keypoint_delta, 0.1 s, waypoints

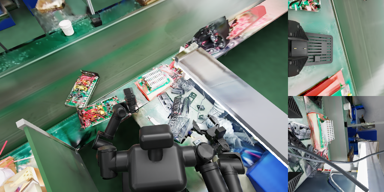R 344 1043 430, -35 26 90, 93 4 36, 108. L -152 1238 694, -18 74 65, 96 0 27, 35. Camera 1278, -2 87 49, 100 2 0

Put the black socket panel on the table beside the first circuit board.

L497509508465504487532504505
